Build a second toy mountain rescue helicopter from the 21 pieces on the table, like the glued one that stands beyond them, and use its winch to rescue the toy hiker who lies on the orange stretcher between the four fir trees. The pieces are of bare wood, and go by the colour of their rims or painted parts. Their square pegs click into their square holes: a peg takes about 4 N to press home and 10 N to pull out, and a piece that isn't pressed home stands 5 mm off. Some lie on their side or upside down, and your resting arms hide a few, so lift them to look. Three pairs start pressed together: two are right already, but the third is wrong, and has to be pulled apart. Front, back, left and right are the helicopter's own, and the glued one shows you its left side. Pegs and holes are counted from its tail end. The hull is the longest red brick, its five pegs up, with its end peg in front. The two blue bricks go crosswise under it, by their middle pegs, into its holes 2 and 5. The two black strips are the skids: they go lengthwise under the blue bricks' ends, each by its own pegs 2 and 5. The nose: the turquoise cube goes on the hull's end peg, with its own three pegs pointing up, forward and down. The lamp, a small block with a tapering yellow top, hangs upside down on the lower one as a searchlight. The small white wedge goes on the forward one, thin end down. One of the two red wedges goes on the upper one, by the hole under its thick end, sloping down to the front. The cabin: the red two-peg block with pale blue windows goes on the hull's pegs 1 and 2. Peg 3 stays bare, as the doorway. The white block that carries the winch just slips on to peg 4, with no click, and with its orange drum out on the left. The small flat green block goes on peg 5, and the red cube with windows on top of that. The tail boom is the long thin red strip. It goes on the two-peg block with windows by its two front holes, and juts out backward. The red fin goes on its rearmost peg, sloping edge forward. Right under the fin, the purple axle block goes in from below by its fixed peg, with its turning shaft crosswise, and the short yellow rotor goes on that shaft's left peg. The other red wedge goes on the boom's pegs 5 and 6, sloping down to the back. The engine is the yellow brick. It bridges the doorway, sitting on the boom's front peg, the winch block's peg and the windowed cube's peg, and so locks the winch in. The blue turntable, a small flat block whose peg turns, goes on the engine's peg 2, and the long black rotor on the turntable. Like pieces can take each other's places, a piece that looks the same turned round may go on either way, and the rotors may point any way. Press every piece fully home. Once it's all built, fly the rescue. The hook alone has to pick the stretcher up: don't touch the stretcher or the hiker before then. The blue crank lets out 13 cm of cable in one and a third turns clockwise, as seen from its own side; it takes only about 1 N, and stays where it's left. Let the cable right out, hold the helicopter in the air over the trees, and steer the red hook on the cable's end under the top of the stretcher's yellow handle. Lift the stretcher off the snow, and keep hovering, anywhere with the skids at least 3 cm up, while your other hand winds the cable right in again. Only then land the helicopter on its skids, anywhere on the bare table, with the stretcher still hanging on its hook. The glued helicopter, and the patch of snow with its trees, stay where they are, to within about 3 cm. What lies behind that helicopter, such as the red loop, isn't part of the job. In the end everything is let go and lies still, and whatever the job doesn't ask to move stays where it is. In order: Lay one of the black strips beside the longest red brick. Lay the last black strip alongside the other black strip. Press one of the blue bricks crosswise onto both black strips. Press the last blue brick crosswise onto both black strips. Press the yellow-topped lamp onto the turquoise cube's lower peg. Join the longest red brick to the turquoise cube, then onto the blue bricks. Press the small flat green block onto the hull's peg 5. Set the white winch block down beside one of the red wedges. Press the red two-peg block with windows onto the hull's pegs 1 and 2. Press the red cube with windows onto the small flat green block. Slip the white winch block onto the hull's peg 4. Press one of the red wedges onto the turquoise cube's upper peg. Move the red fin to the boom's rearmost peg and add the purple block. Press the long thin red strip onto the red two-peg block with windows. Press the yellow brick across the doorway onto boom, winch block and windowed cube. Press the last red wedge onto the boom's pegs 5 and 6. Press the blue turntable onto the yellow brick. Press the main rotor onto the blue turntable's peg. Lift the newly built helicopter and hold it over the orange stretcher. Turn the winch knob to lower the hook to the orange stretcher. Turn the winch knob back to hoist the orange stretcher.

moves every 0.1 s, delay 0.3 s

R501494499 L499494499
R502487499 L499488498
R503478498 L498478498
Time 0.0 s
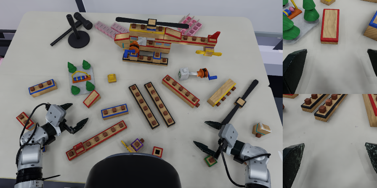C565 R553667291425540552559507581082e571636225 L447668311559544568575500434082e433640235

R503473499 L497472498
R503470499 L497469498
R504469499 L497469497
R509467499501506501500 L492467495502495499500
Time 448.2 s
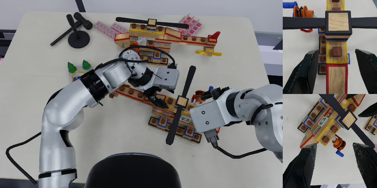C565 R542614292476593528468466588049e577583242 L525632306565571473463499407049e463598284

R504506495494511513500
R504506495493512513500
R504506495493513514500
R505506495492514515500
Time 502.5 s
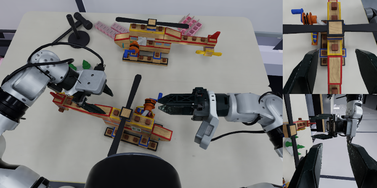C565 R512600289401513506488401504033e579594252 L481619298563575479470499405049e433585265

L501498500
L502498500
L502498500
L501498500
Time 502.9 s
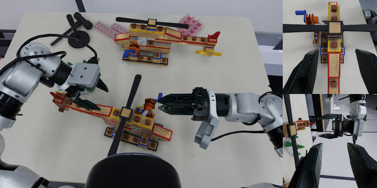C565 R512600289401513506488401504033e579594252 L480615299563575480470499404049e433584264

hold
hold
hold
hold
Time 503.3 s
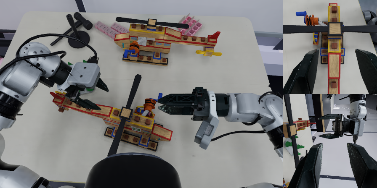C565 R512600289401513506488401504033e579594252 L480614299564574480471499404049e433584264

hold
hold
hold
hold
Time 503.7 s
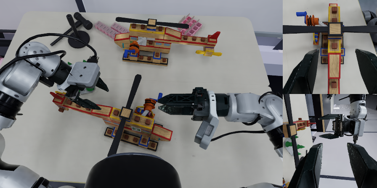C565 R512600289401513506488401504033e579594252 L480614299564574480471499404049e433584264

hold
hold
hold
hold
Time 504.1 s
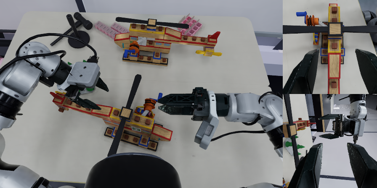C565 R512600289401513506488401504033e579594252 L480614299564574480471499404049e433584264

hold
hold
hold
hold
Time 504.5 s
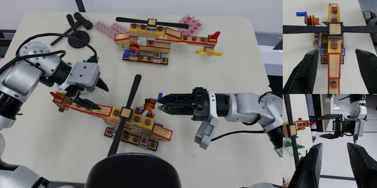C565 R512600289401513506488401504033e579594252 L480614299564574480471499404049e433584264

done
